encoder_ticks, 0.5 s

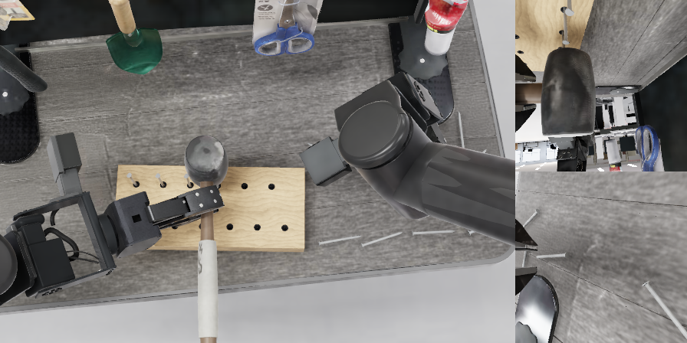R joints -63 -19 110 -59 15 41 60, 515 -262 45, 14 -45 -88, 96 28 0, 19. L joints -20 22 -23 -65 79 56 -22, 439 40 106, 28 -91 -30, -3 -32 95, 21. Camera 162 7 1112, 29 -3 -96, -11 -99 0
1329,1837,3303,1381,2224,2518,2736,19,1821,2293,1781,1313,2944,2689,1800,21

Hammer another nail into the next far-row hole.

1368,1876,3299,1470,2219,2477,2699,19,1822,2295,1811,1275,2987,2737,1891,0
